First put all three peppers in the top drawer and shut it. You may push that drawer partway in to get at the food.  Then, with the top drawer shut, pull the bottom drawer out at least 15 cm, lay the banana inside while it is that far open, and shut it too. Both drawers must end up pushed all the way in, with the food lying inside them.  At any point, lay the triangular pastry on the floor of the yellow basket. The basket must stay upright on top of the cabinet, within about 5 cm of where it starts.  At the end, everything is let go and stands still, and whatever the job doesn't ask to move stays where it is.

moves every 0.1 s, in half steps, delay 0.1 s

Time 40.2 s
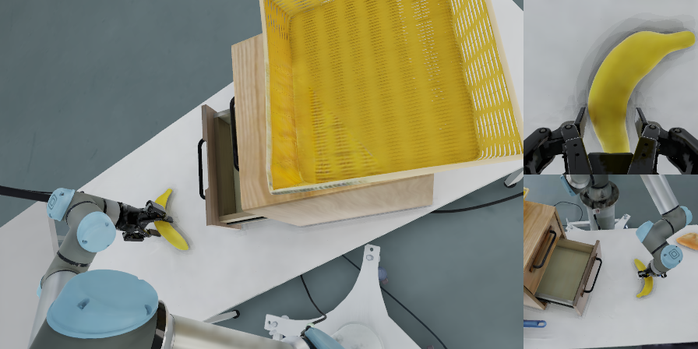C562 R320718271521597491424510436052

R500502500500500500460
R501502498500500500462
R501502498500500500462
R501502498500500500462
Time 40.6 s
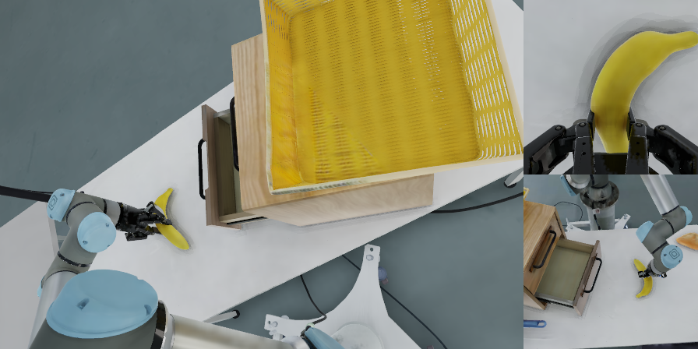C562 R319718271521598491424510436038

hold
R500478500
R499456502
R517418511
R531382524
R567358538
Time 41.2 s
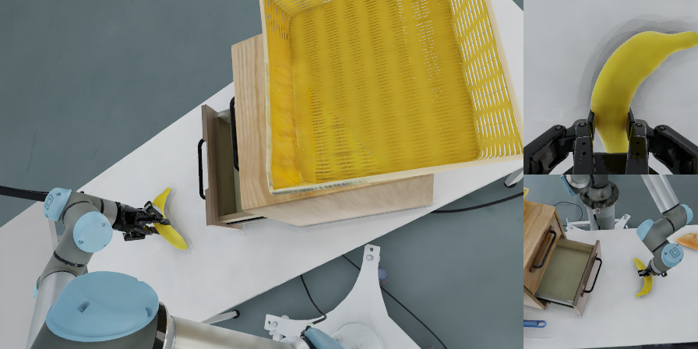C562 R320714271521597491424511436037

R598344551
R625340558
R643340563501500498490
R657346564500500496490
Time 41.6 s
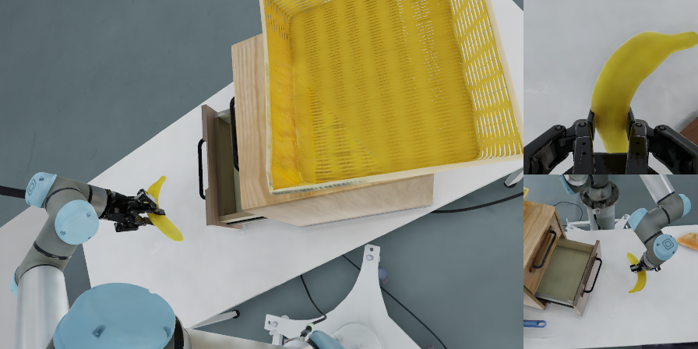C562 R330697277521597491424511436037

R666350566500498494490
R676368567500498494490
R685384571501498492490
R697410572500500494490
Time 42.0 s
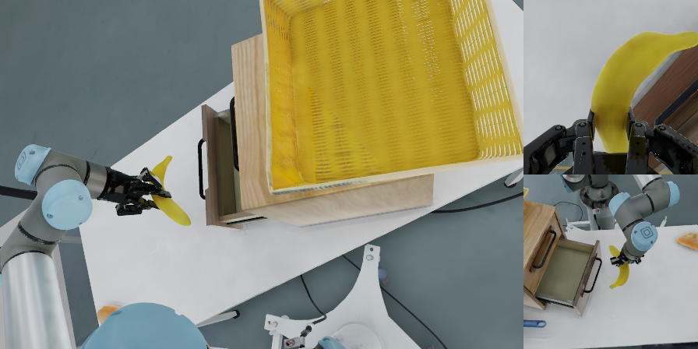C562 R350679285523597491425512435037

R706432571500500494490
R710464568500500494490
R709490566500500494490
R685534556500500494490
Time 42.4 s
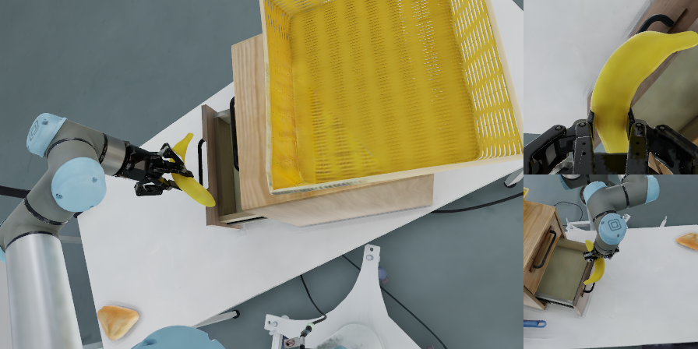C562 R373671294526596492425515435037

R658566552502498494490
R625596543
R602614535502498496490
R592622529
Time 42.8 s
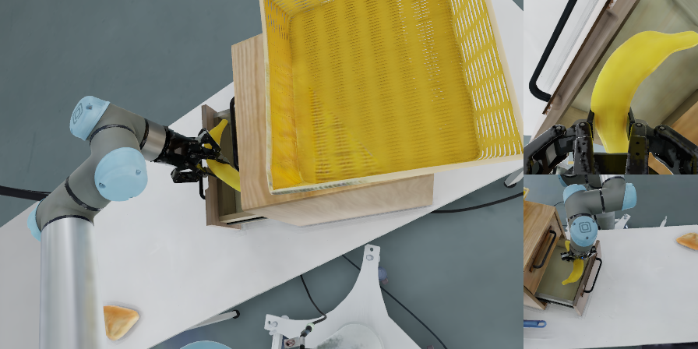C562 R393677300528596492426517435037

R591622526500500496490
R579610519
R566602514
R546580508
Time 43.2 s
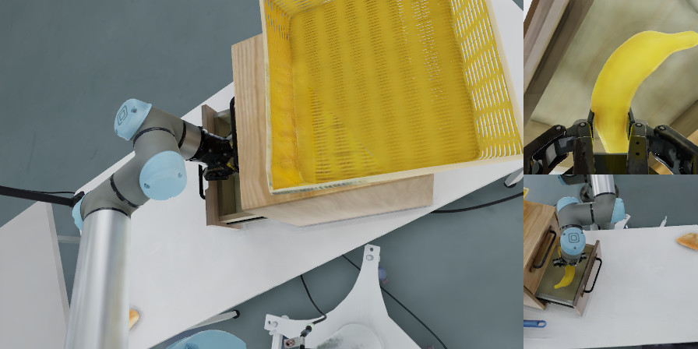C562 R404691303530595493426518435037

R531564504
R519542501500500500515
R511526500500500500515
R504514500500500500515
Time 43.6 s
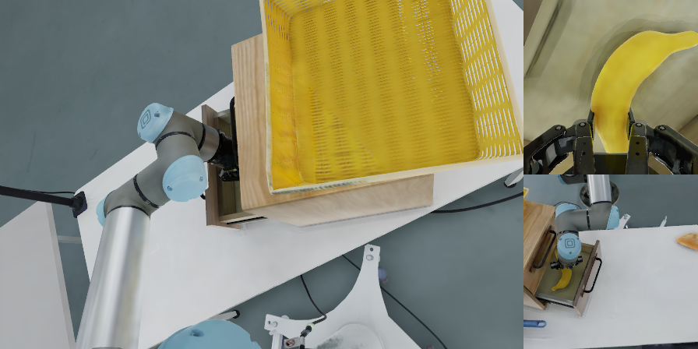C562 R408699304530595493426518435037

R503508499500500500515
R502504501500500500513
R500504500
hold
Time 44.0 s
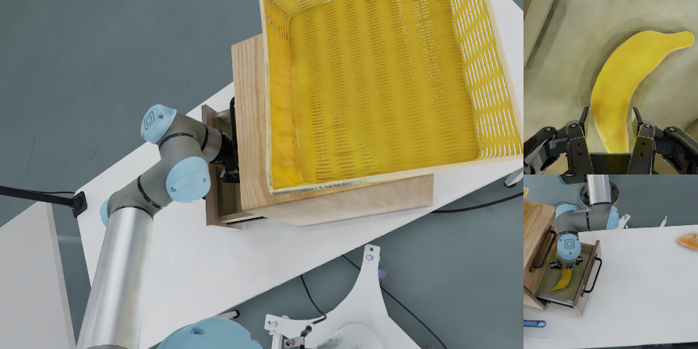C562 R409700304530595493426518435052

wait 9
R493476501
R486456503
R474426505502504496500
R463402506505508493500
